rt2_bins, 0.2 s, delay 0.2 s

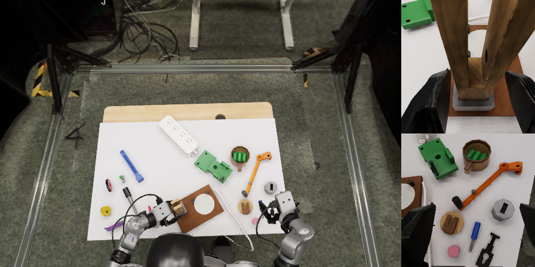R 225 -284 210, 72 31 -63, 36 -93 -5, 80. L 212 50 108, 38 -77 -51, -89 -45 1, 50. Camera 65 -42 1196, 38 0 -92, -3 -100 -1

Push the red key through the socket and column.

0 128 128 128 128 128 128 0 126 136 128 145 122 106 93
